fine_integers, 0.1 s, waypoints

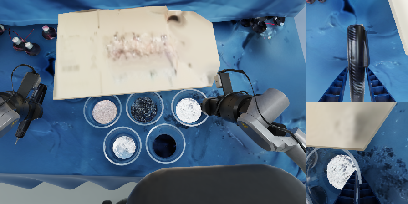R 381 -181 80, 38 29 -88, 17 -96 -24, 2. L 384 431 115, 33 15 -93, -31 -92 -26, 39. Camera 144 21 899, 30 -1 -96, -4 -100 0
38102,-18095,8014,-27993,-1704,-5972,213,38449,43147,11518,-28502,5174,-4517,3852

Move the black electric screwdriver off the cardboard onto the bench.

38273,-17559,8073,-28045,-1829,-5840,0,38101,44007,9121,-28504,5213,-4454,0
